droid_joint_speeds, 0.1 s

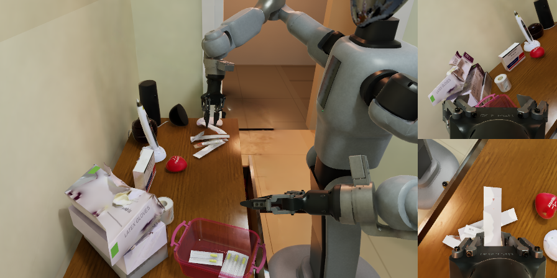R joints -126 -39 85 108 30 -13 -60, 434 -163 101, 7 26 -96, 86 48 20, 30. L joints 137 -57 -100 -133 -35 3 43, 343 357 193, 85 -40 -34, -53 -70 -48, 89. Camera 429 884 665, 1 -86 -51, -100 -1 0

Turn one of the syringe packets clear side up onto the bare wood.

[-0.04, 0.63, -0.01, 0.48, -0.59, 0.70, 0.69, 1.00, -0.39, 0.07, 0.82, -0.09, 1.07, -0.99, -0.55, 0.20]
